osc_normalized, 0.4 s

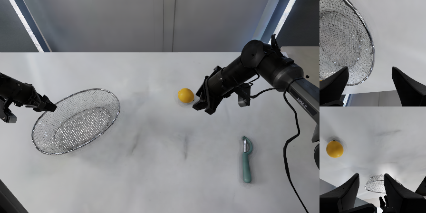R 371 -81 185, 7 46 -88, -96 28 6, 46. L 413 430 106, 25 -32 -91, 58 81 -12, 80. Camera -22 32 714, 57 1 -82, 1 -100 0

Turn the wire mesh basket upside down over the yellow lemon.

[-0.003, 0.058, -0.013, -0.008, 0.003, 0.027, 0.08, 0.009, 0.013, -0.050, -0.018, 0.025, -0.011, -0.61]
